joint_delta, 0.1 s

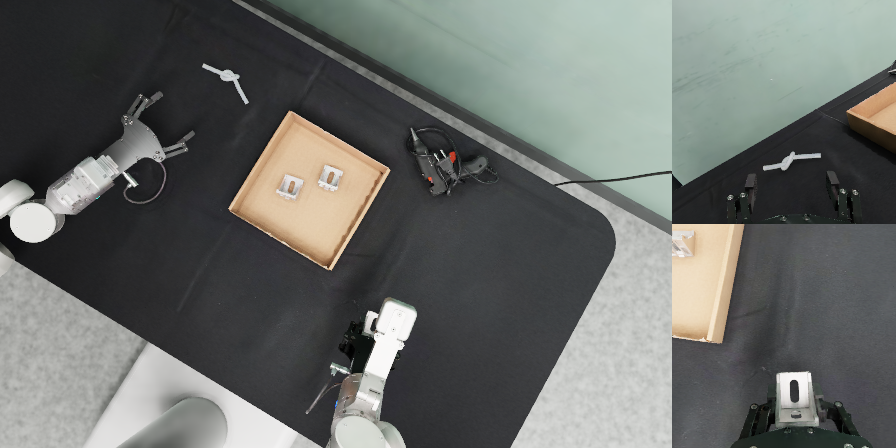R joints 61 62 -78 -113 114 35 -52, 450 -223 81, 49 8 -87, 17 -99 0, 35. L joints -11 36 26 -81 -14 -7 1, 577 232 82, 94 -30 -13, -33 -88 -35, 70. Camera 512 -116 889, 6 4 -100, 51 -86 0

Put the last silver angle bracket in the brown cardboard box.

R514447503524524501461465
